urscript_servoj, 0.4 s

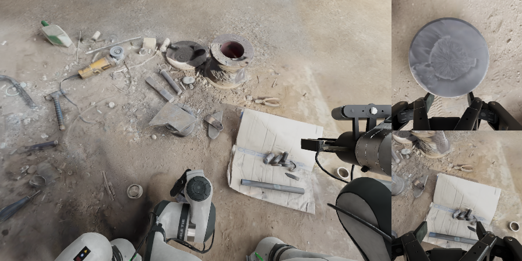R joints -2 -64 -8 -163 -6 126 -5, 345 -360 390, 46 -1 -89, -1 -100 0, 89. L joints 53 -29 -122 -152 -67 153 -61, 219 -10 21, 0 0 -100, 80 -60 0, 65. Camera 150 3 893, 42 -1 -91, -1 -100 0
servoj([-0.0278, -1.1147, -0.1459, -2.8421, -0.0986, 2.1999, -0.0872]) # right
rq_move(2) # right
servoj([0.9332, -0.5129, -2.1270, -2.6478, -1.1711, 2.6670, -1.0721]) # left
rq_move(70) # left

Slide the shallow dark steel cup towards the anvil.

servoj([0.9638, -0.5053, -2.1184, -2.6664, -1.1840, 2.6731, -1.0152]) # left
rq_move(69) # left
